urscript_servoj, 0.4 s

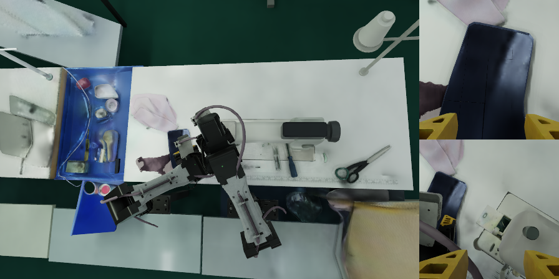R joints 24 78 94 -76 -6 -6, 273 -87 306, 41 31 -86, 54 -84 -5, 36. L joints -60 101 68 -67 -39 -85, 229 46 107, 49 43 -76, 42 -88 -23, 43. Camera 137 -209 1151, 13 15 -98, 3 -99 -14
servoj([0.4209, 1.3685, 1.6447, -1.3189, -0.1057, -0.1004]) # right
rq_move(156) # right
servoj([-1.0547, 1.7544, 1.1860, -1.1736, -0.6846, -1.4771]) # left
rq_move(138) # left

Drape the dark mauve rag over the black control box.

rq_move(158) # right
servoj([-1.0448, 1.7776, 1.1586, -1.1129, -0.6701, -1.4454]) # left
rq_move(137) # left
